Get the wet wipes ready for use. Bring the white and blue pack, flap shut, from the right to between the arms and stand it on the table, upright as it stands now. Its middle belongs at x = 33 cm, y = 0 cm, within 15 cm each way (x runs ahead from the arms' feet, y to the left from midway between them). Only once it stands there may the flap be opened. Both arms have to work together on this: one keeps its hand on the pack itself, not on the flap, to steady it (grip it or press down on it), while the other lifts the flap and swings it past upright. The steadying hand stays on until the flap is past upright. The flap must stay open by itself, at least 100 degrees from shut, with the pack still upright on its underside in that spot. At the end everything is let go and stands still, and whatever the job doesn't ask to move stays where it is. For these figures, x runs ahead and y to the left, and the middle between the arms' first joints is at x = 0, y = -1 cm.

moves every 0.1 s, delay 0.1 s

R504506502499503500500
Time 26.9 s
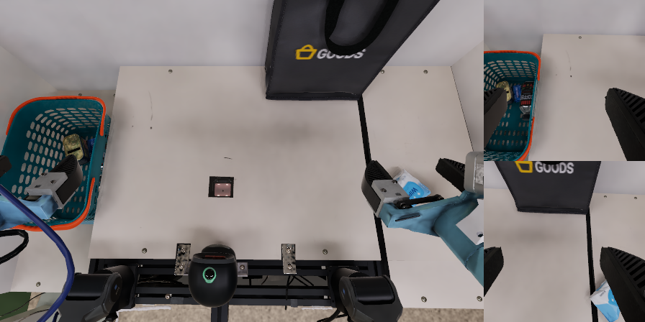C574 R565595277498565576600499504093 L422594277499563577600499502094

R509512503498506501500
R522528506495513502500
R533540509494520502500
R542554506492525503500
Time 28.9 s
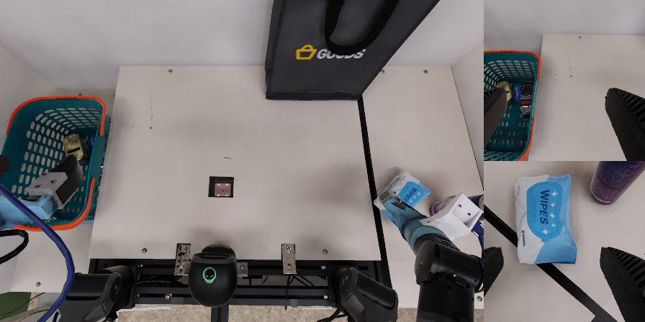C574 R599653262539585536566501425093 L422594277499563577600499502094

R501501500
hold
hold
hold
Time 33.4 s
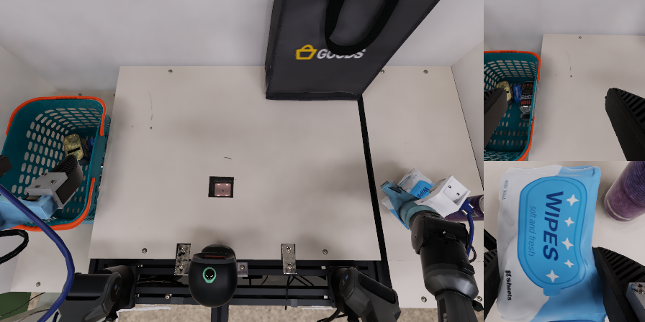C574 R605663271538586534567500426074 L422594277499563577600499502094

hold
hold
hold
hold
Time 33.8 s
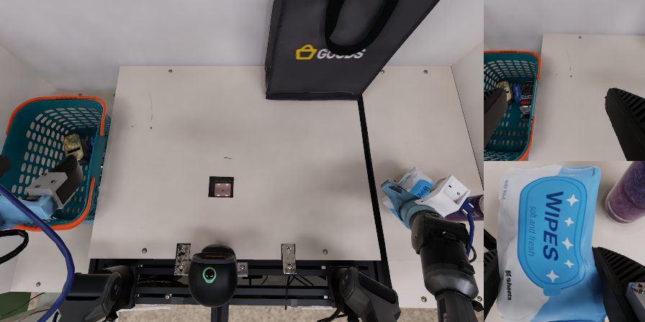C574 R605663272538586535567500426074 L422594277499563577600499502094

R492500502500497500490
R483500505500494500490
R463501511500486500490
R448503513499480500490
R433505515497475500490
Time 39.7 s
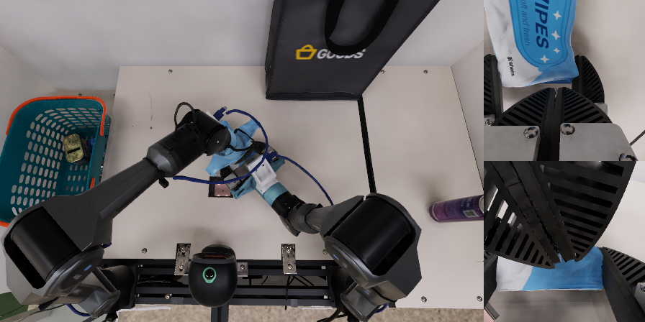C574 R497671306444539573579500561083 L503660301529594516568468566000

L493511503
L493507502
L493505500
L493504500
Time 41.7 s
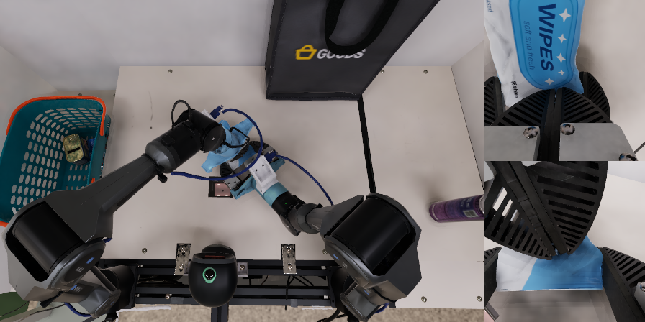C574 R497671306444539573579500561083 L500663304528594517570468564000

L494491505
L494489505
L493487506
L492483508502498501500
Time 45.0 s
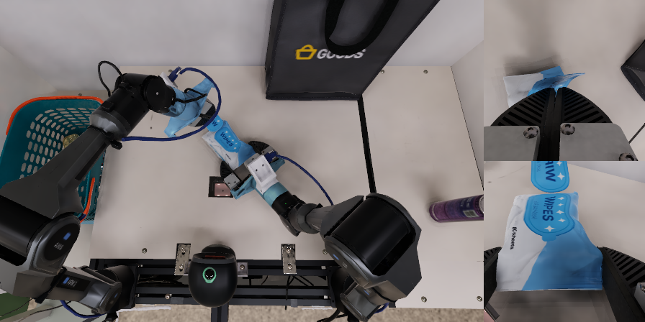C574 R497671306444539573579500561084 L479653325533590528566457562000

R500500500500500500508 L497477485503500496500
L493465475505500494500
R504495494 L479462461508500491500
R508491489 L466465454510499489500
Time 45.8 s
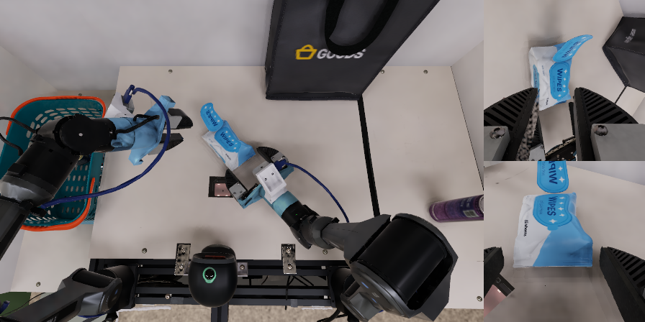C574 R503665298444539573579501561092 L466635307546579541556438555038

R521462474 L493495486502501498540
R515474481 L498500489500501499533
R508487490 L500502491499501500517
R503494495 L500502492498501500506
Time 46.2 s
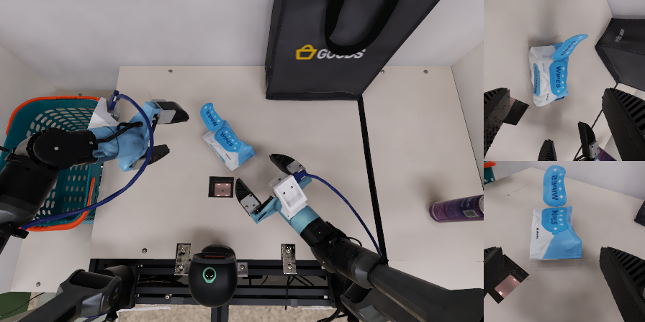C574 R509653289444539573579501561092 L463633304549575544554434552090

R501497499 L500502493
R500497500 L500502493
R499496500 L500502494
R499496500 L500501496
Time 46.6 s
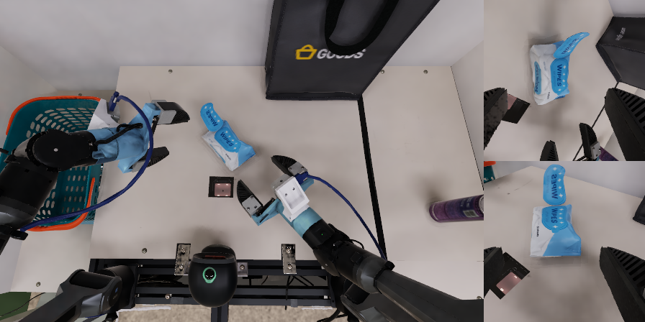C574 R510652289444539573580501561092 L463633303549575544555434552093

R500497500 L500501498
R500498501
hold
hold
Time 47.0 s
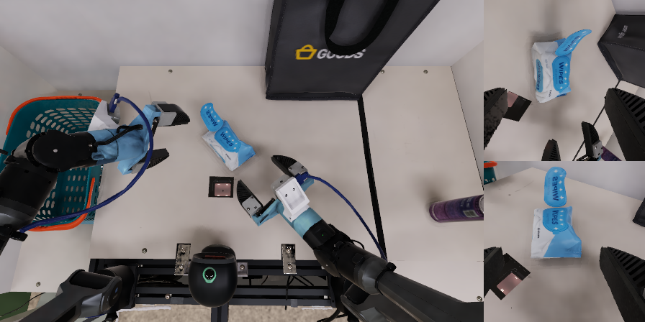C574 R510652288444539573579501561092 L463633302549576543555435552093

hold
hold
hold
hold
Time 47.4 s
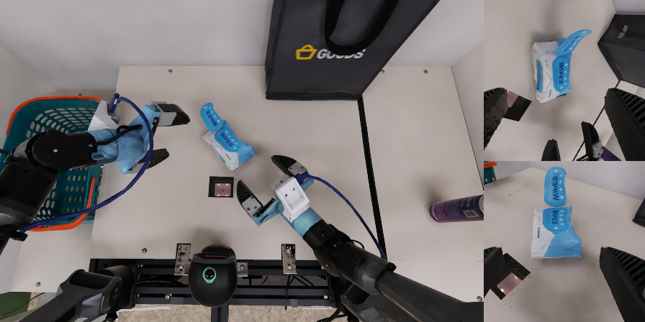C574 R510652288444539573579501561092 L463633302549576543555435552093

hold
hold
hold
hold
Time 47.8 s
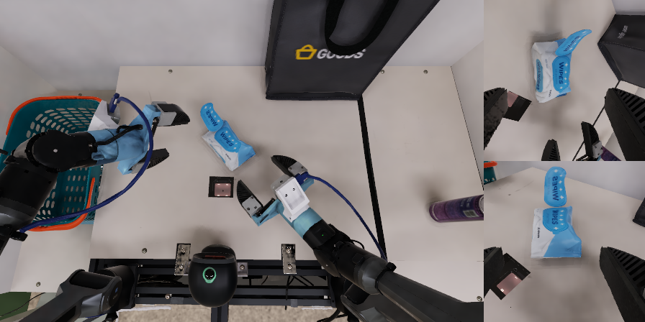C574 R510652288444539573579501561092 L463633302549576543555435553093

hold
hold
hold
hold
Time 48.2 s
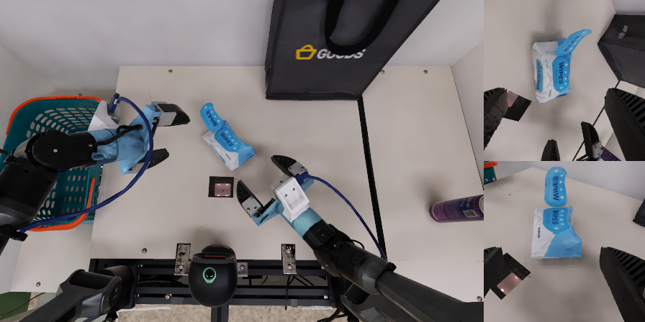C574 R510652288443539573579501561092 L463633302549576543555435553093

done
